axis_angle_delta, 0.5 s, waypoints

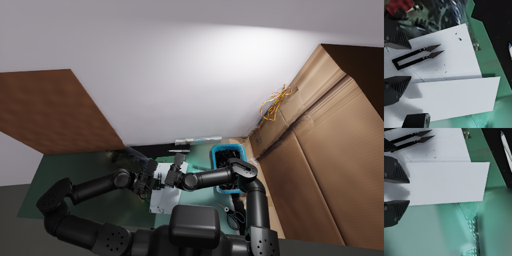R 289 93 78, 4 1 -100, -22 -97 -2, 29. L 285 205 59, 16 -12 -98, -29 -96 7, 45. Camera 71 12 1225, 46 2 -89, 7 -100 2

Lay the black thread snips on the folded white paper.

right position: -0.7 -12.3 2.8; rotation: -0.22 -0.98 0.02 7.4; gripper: 3.0
left position: 2.1 -0.1 -3.2; rotation: 0.20 0.43 0.88 23.8; gripper: 4.6
